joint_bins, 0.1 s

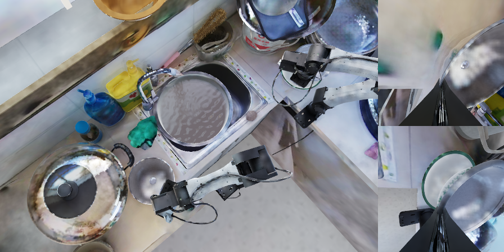R joints 29 64 53 -86 21 17, 141 -219 143, 8 -36 -93, 23 -90 37, 7. L joints 71 85 47 -41 14 -46, 130 476 52, 30 10 -95, 86 41 31, 3. Camera 47 451 1167, 21 -17 -96, -63 -77 0

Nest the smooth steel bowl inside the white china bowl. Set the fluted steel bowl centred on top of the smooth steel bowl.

125 130 119 140 124 123 0 128 128 128 128 128 128 0
